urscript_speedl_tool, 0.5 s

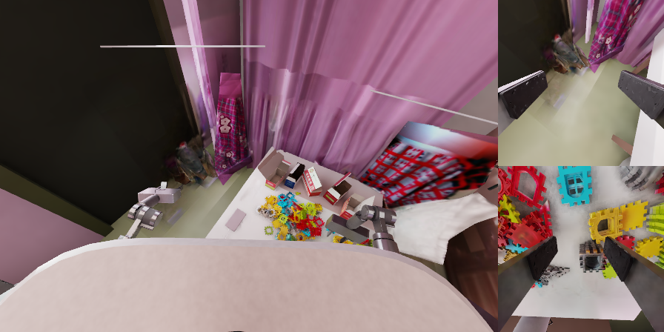R 485 956 275, -1 100 -3, 88 0 -48, 63. L -416 826 504, 2 66 75, 100 0 -2, 94. Base. Camera 1037, 1 78 63, 100 -2 0

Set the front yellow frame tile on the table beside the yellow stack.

speedl(in_tool([-0.072, -0.164, 0.018, -0.03, -0.12, 0.86]), a=5) # right
rq_move(87) # right
speedl(in_tool([0.000, 0.000, 0.000, 0.00, 0.00, 0.00]), a=5) # left
rq_move(0) # left
set_base([0.000, 0.000, 0.000])
